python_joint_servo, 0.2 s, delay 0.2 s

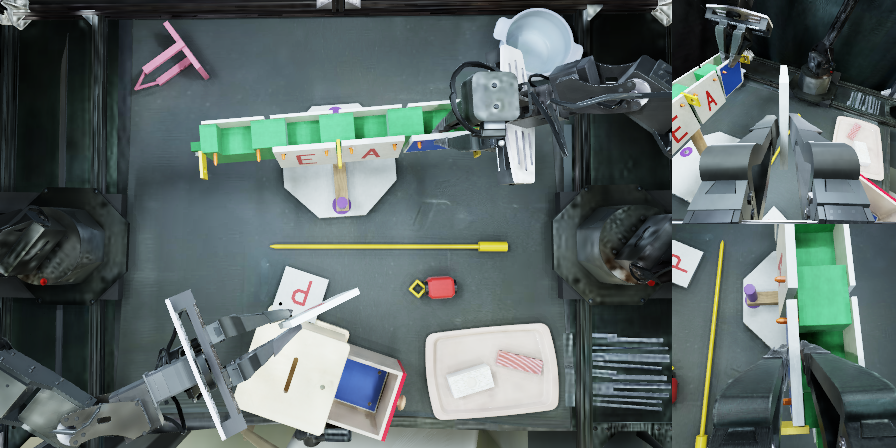R joints -41 -23 30 38 53 -59, 138 -135 259, -5 70 -71, 100 8 1, 7. L joints -37 -12 24 75 59 84, -83 50 341, 38 -86 -33, -90 -42 6, 7. Camera 4 -9 862, 4 1 -100, 0 -100 -1
right.servo_j([-0.709, -0.408, 0.517, 0.666, 0.930, -1.029])
right.gripper.move(0.007)
left.servo_j([-0.646, -0.218, 0.411, 1.306, 1.034, 1.469])
left.gripper.move(0.007)

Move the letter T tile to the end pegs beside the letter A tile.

right.servo_j([-0.713, -0.408, 0.517, 0.667, 0.937, -1.032])
right.gripper.move(0.032)
left.servo_j([-0.590, -0.181, 0.371, 1.310, 0.993, 1.521])
left.gripper.move(0.000)
